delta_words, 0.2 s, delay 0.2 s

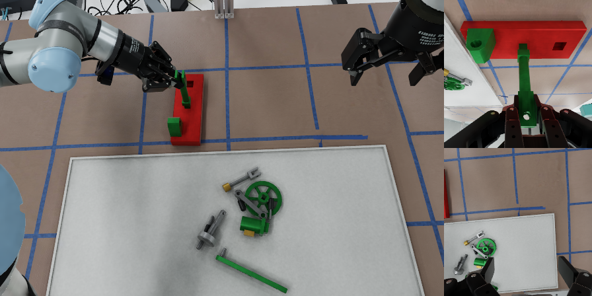R 239 429 303, 2 100 3, 100 -2 -5, 88. L -130 643 469, 71 71 -1, 2 0 100, 23. Camera 792, -3 91 41, 100 4 0

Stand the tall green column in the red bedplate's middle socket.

L down 6 close 23
